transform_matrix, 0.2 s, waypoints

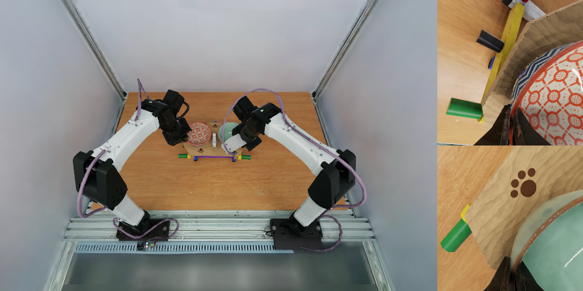R 301 -87 184, 21 17 -96, 74 62 27, 4. L 321 139 181, 17 -26 -95, 47 -83 31, 3. Camera -107 4 858, 51 0 -86, 0 -100 0
right matrix: -0.638 0.740 0.213 0.301 0.770 0.616 0.167 -0.087 -0.008 0.271 -0.963 0.184; gripper: 0.004
left matrix: 0.869 0.466 0.168 0.321 0.495 -0.830 -0.257 0.139 0.020 0.306 -0.952 0.181; gripper: 0.003

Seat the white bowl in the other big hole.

right matrix: -0.640 0.739 0.209 0.302 0.768 0.619 0.166 -0.087 -0.007 0.266 -0.964 0.182; gripper: 0.000
left gripper: 0.000
